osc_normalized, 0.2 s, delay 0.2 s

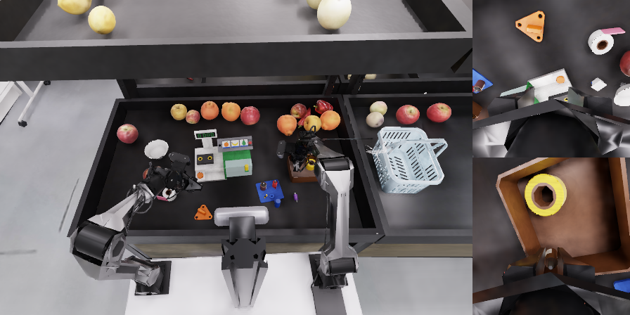R 479 -270 50, 19 -1 -98, -94 28 -19, 16. L 304 180 202, 38 -15 -91, 35 94 -1, 49. Camera -160 -4 1084, 54 0 -84, -3 -100 -2

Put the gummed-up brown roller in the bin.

[-0.002, 0.003, -0.001, 0.000, 0.000, 0.000, 1.00, 0.000, 0.000, 0.000, 0.000, 0.000, 0.000, -0.13]
